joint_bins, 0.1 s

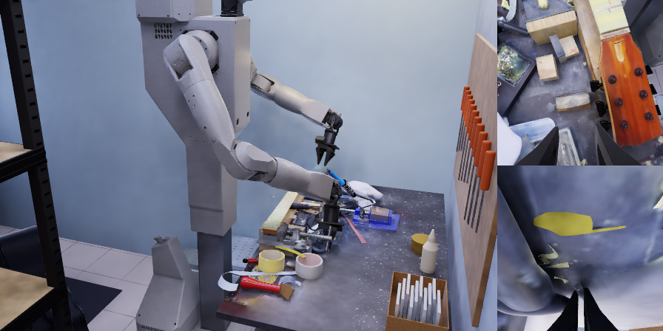R joints -38 -21 76 64 61 -44 84, 530 -147 15, 5 -49 -87, 99 15 -3, 5. L joints -4 59 -19 -94 -4 -10 75, 398 362 161, -14 -52 -85, -97 25 0, 30. Torso joints -62. Base. Camera 768 -1727 912, -31 89 -34, 94 33 0

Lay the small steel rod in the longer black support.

131 124 123 145 125 123 128 0 128 128 128 128 128 128 128 85 128 128 128 128
